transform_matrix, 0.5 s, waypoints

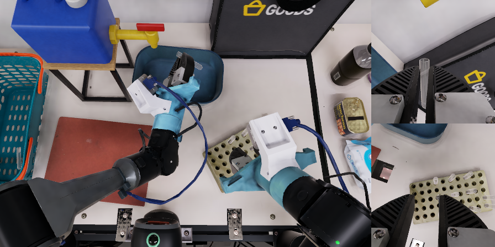R 203 -150 337, 48 18 -86, 32 -95 -2, 29. L 420 -18 309, 98 -20 -9, -3 -54 84, 9. Camera 112 -23 849, 28 0 -96, 0 -100 0
right matrix: 0.817 0.322 0.478 0.203 0.267 -0.946 0.182 -0.150 0.511 -0.021 -0.859 0.337; gripper: 0.029
left matrix: 0.217 -0.029 0.976 0.420 0.820 -0.536 -0.199 -0.018 0.529 0.844 -0.093 0.309; gripper: 0.009

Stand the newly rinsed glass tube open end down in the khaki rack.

right matrix: 0.748 0.488 0.450 0.217 0.324 -0.860 0.393 -0.117 0.579 -0.148 -0.802 0.381; gripper: 0.030
left matrix: 0.065 0.322 0.945 0.422 0.801 0.547 -0.241 -0.025 -0.595 0.773 -0.222 0.322; gripper: 0.000
